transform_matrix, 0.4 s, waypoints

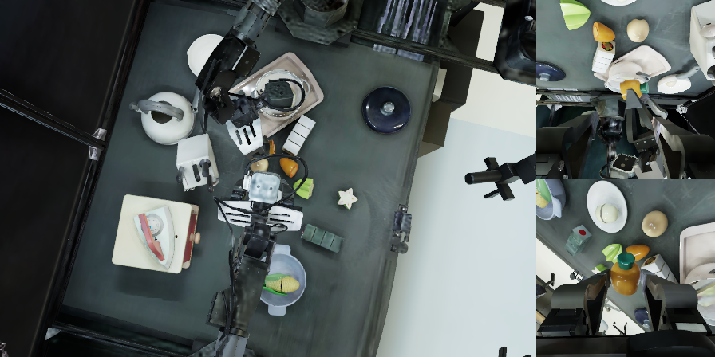R 42 -68 147, -49 22 -84, 47 -75 -47, 34. L 16 11 210, 8 -73 -68, 99 10 0, 59. Camera -11 87 1082, 3 -10 -99, -97 -25 0
right matrix: 0.732 0.471 -0.491 0.042 0.628 -0.746 0.220 -0.068 -0.263 -0.470 -0.843 0.147; gripper: 0.034
left matrix: -0.070 0.994 0.078 0.016 0.680 0.105 -0.725 0.011 -0.730 0.002 -0.684 0.210; gripper: 0.059

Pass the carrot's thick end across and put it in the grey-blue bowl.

right matrix: 0.834 0.231 -0.501 0.029 0.491 -0.726 0.482 -0.047 -0.252 -0.648 -0.719 0.166; gripper: 0.000
left matrix: -0.071 0.994 0.077 0.016 0.679 0.105 -0.727 0.011 -0.731 0.001 -0.683 0.210; gripper: 0.060
